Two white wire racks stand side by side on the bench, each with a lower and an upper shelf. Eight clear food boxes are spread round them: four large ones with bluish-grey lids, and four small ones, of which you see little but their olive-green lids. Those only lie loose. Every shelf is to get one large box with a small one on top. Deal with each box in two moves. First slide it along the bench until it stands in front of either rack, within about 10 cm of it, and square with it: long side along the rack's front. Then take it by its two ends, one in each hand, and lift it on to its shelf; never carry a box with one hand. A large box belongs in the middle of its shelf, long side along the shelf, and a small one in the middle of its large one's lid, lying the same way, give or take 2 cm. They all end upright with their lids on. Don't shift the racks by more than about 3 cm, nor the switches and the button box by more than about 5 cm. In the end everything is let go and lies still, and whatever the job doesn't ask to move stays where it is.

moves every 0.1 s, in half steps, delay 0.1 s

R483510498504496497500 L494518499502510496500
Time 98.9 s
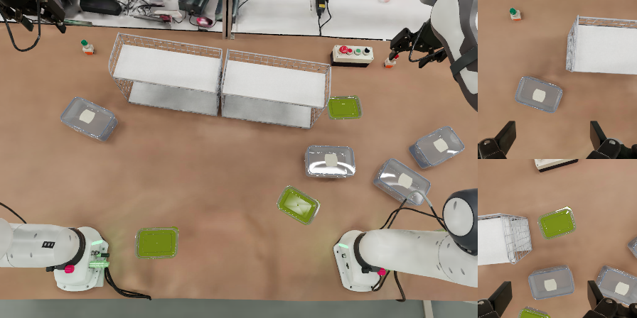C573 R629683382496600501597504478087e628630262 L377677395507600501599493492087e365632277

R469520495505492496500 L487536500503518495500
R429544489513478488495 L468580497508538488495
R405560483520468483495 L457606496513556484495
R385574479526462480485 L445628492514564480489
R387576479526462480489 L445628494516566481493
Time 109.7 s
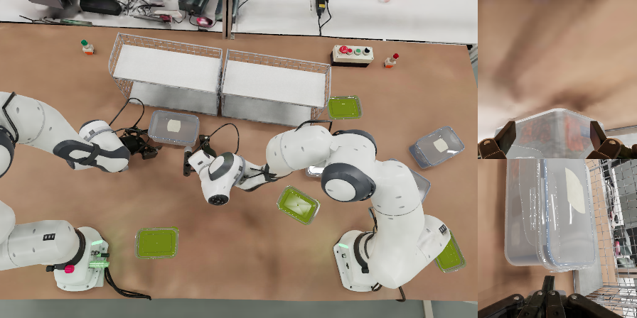C573 R473788364478550584511416553000e577676302 L430791361558566547436500577087e367641297

R478504509 L519502503
R487502504 L513500502
R486500502 L516500499
R487486503 L518486500
R488474505 L518474505e518486478
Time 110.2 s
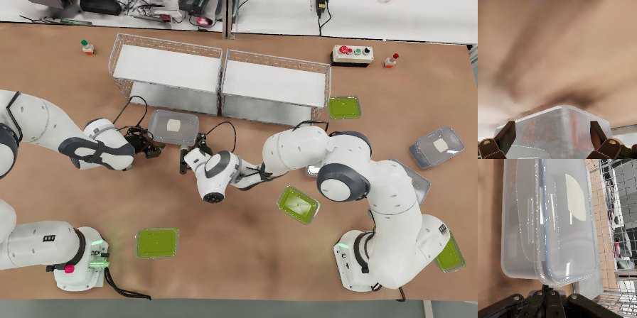C573 R471789366479550584510416553000e576678302 L431791362556567548435500576087e369641297

R488460514 L519460512e519480467
R491456518 L521456515
R492474512 L521474508
R489490499 L519490498
R488498494 L517498493
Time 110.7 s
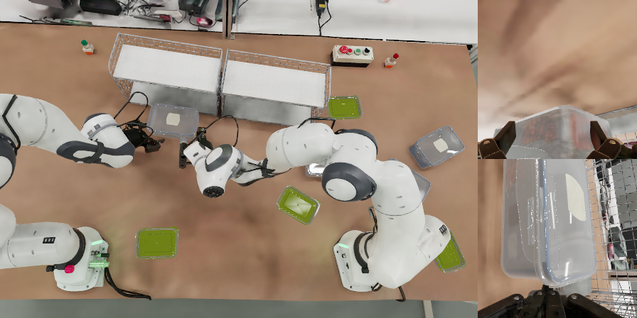C573 R471783369479551584510416553000e578675302 L431785365556568548435499576087e371639293

R488494496 L517496497
R488494501 L519494498
R487494498 L517494497
R487494498 L517494497
R487494498 L517494497
R487494498 L517494497
R487494498 L517494497
R487494498 L517494497
R487494498 L517494497
R487494498 L517494497
R479494510 L510494507
R470492519501500503500 L500494518
R455494544 L486494545499506497500
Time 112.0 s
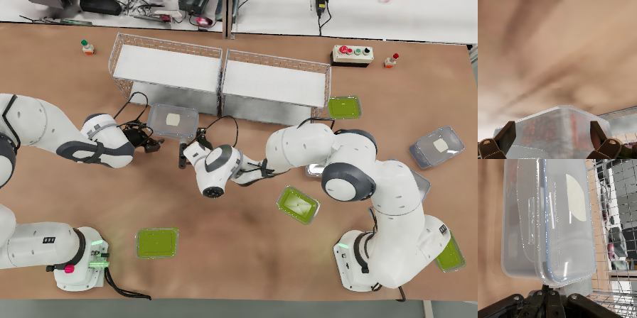C573 R470782371479550584511416553000e577677302 L430784366556567548435499576087e370640294

R445496559499502502500 L477496562499506497500
R458496582 L491496583
R477498589 L512498587
R499498594 L531498590
R501496595 L534498592
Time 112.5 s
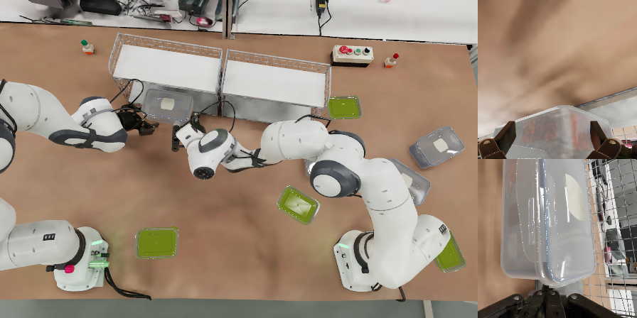C573 R465782391480550584512416553000e575688306 L426784387557567548436500577087e366645302

R499498585 L533500584
R498502575 L531502576
R496504556 L529504557
R494506546 L526506545
R493510528 L523510525
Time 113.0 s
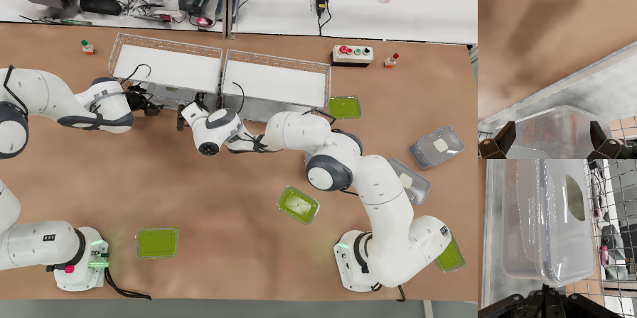C573 R468783409480550584512416553000e576697310 L428786405557567547436500577087e366654312

R491512518 L522512514
R489508503 L521508504
R489504499 L521504499
R498502495 L513500497
R505502494 L505500498
